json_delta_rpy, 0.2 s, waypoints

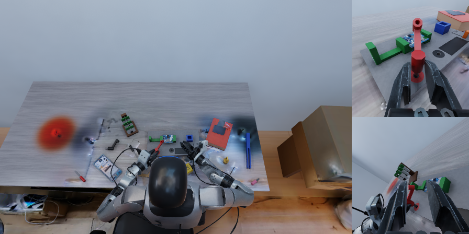R 275 -40 132, 73 68 -1, 43 -48 -77, 24. L 257 104 50, 77 -60 -24, -61 -79 2, 17. Camera -99 -28 1049, 50 3 -87, 2 -100 -2

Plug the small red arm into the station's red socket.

{"right": {"position": {"x": -0.1, "y": 0.0, "z": -0.2}, "rotation": {"roll": 0.0, "pitch": -0.1, "yaw": 0.0}, "grip": 0.31}, "left": {"position": {"x": -0.4, "y": -0.9, "z": -3.2}, "rotation": {"roll": 0.4, "pitch": -0.2, "yaw": -0.5}, "grip": 0.00}}
